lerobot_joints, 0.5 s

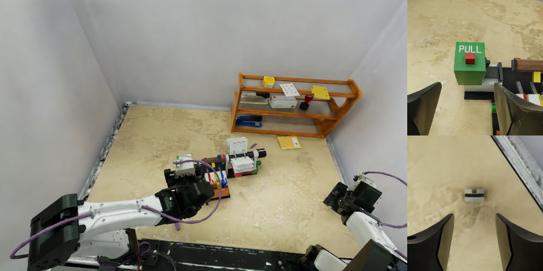R joints -31 65 24 -4 2 1, 228 -462 47, 56 -41 -72, -59 -81 0, 55. L joints -62 72 36 -8 -69 -43, 259 146 149, 93 24 -26, 25 -97 2, 71. Camera -83 53 819, 62 4 -79, 8 -100 2
{"right_j1.pos": -31.0, "right_j2.pos": 65.4, "right_j3.pos": 23.8, "right_j4.pos": -4.1, "right_j5.pos": 1.6, "right_j6.pos": 1.0, "right_grip.pos": 62, "left_j1.pos": -62.0, "left_j2.pos": 72.3, "left_j3.pos": 35.9, "left_j4.pos": -7.6, "left_j5.pos": -68.8, "left_j6.pos": -42.6, "left_grip.pos": 80}

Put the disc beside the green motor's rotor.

{"right_j1.pos": -31.3, "right_j2.pos": 73.4, "right_j3.pos": 23.8, "right_j4.pos": 5.5, "right_j5.pos": 1.2, "right_j6.pos": 0.4, "right_grip.pos": 62, "left_j1.pos": -61.9, "left_j2.pos": 72.5, "left_j3.pos": 35.9, "left_j4.pos": -7.3, "left_j5.pos": -68.5, "left_j6.pos": -42.5, "left_grip.pos": 80}
